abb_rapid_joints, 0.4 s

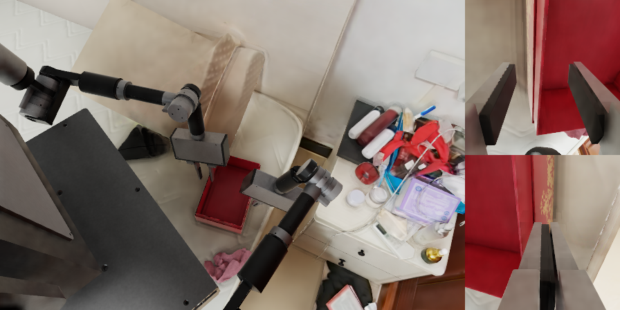R joints 125 -96 -103 -52 19 96 -20, 433 -114 88, -22 23 -95, 53 -79 -31, 0. L joints -103 -93 145 -83 -28 83 -89, 369 42 95, -16 -32 -93, 60 -78 16, 31. Camera 197 -299 1005, 28 34 -90, 78 -63 0
T_ROB_R: MoveAbsJ [125.3,-95.5,-102.9,-51.9,19.0,96.5,-19.6], vmax, fine, tool0;
T_ROB_R: g_MoveTo 0.0;
T_ROB_L: MoveAbsJ [-102.8,-92.9,144.6,-82.6,-27.5,82.8,-89.5], vmax, fine, tool0;
T_ROB_L: g_MoveTo 30.8;

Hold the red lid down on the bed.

T_ROB_R: MoveAbsJ [125.5,-96.0,-104.8,-48.9,19.7,93.8,-18.9], vmax, fine, tool0;
T_ROB_R: g_MoveTo 0.4;
T_ROB_L: MoveAbsJ [-102.6,-93.1,144.6,-80.8,-27.4,81.2,-88.8], vmax, fine, tool0;
T_ROB_L: g_MoveTo 30.1;
